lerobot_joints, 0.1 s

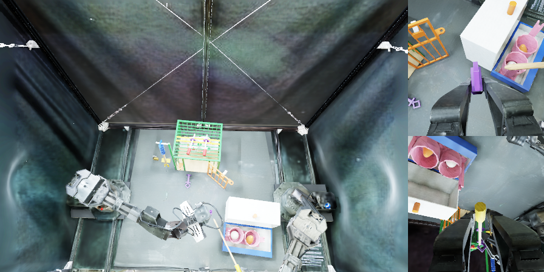R joints 52 27 -47 -25 117 -74, -293 -137 288, 37 19 -91, -45 89 0, 13. L joints -25 7 2 47 55 -73, -91 -23 242, 35 -68 -64, -89 -46 0, 11. Camera -216 10 1234, 44 -1 -90, 1 -100 2
{"right_j1.pos": 52.4, "right_j2.pos": 27.4, "right_j3.pos": -46.5, "right_j4.pos": -25.3, "right_j5.pos": 117.4, "right_j6.pos": -73.7, "right_grip.pos": 22, "left_j1.pos": -25.3, "left_j2.pos": 7.0, "left_j3.pos": 2.0, "left_j4.pos": 47.3, "left_j5.pos": 55.5, "left_j6.pos": -72.7, "left_grip.pos": 19}

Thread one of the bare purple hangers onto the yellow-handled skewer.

{"right_j1.pos": 52.4, "right_j2.pos": 27.4, "right_j3.pos": -46.5, "right_j4.pos": -25.3, "right_j5.pos": 117.4, "right_j6.pos": -73.7, "right_grip.pos": 0, "left_j1.pos": -25.0, "left_j2.pos": 7.8, "left_j3.pos": 0.4, "left_j4.pos": 47.5, "left_j5.pos": 55.0, "left_j6.pos": -71.9, "left_grip.pos": 0}
